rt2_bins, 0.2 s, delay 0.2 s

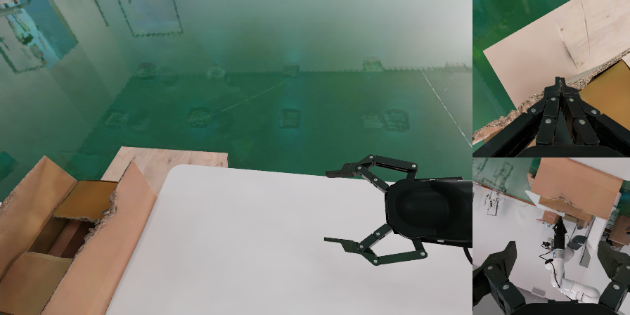R 433 -10 354, 7 92 -38, -94 -7 -34, 94. L 363 781 238, 24 43 -87, 89 -45 2, 0. Camera 229 39 700, 61 24 -76, 25 -96 -11

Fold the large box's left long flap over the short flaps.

0 128 128 128 128 128 128 0 129 135 107 133 125 128 255
